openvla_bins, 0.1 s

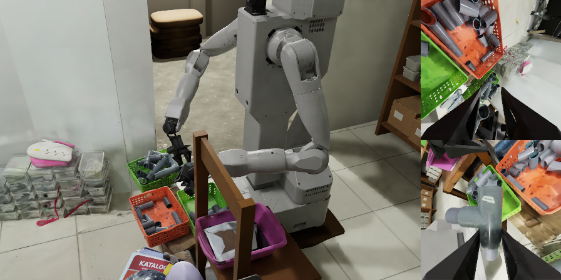R -124 127 1957, 38 91 -16, -84 41 35, 38. L -145 197 1788, -70 43 57, -70 -53 -47, 38. Base. Camera 1411, 0 -83 -56

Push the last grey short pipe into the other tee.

131 128 132 134 119 129 0 122 137 134 129 123 115 109 128 128 128
